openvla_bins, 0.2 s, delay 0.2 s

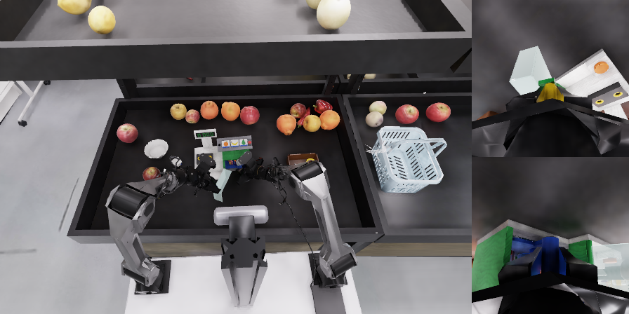R 20 56 1198, -56 -5 82, -65 64 -41, 21. L -99 101 1083, 33 19 93, -77 -51 37, 17. Camera 1084, -2 -54 -84

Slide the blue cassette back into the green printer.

128 128 128 128 128 128 112 128 128 128 128 128 128 41
